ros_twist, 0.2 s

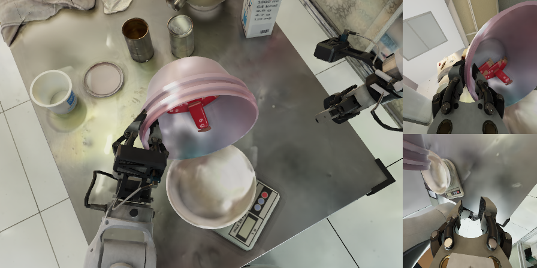R 356 -326 174, 18 49 -86, 16 -87 -46, 37. L 480 -7 262, 80 -58 13, -51 -78 -35, 6. Camera 237 18 796, 30 -16 -94, -47 -88 0

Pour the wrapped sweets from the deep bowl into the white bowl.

right_twist: {linear: {x: 0.000, y: 0.000, z: 0.000}, angular: {x: 0.00, y: 0.00, z: 0.00}}
right_gripper: {position: 0.038}
left_twist: {linear: {x: -0.038, y: 0.009, z: 0.003}, angular: {x: -0.05, y: -0.24, z: 0.00}}
left_gripper: {position: 0.000}
